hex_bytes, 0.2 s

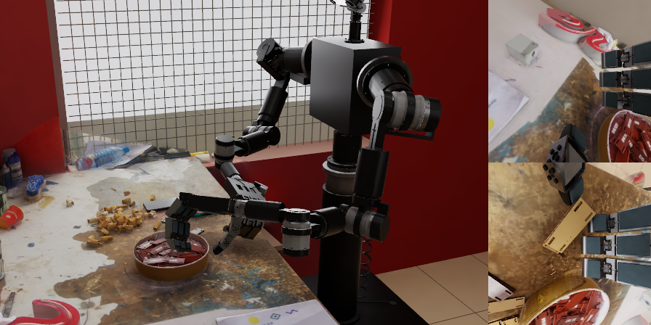R 11 846 1649, -28 96 -2, 29 10 95, 24, tips -112 -67 130, -103 -103 126, -73 -114 125, -49 -132 119. L -109 737 1347, -12 92 -38, -97 -19 -13, 58, tips -112 60 135, -120 128 137, -94 145 136, -70 163 128. Camera 887, 0 34 94, 100 0 0

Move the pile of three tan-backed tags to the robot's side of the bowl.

7A17878077B580187ACCF8008008008008008008008008008008008008008008008008008007FA800800800800800800800800800800800800
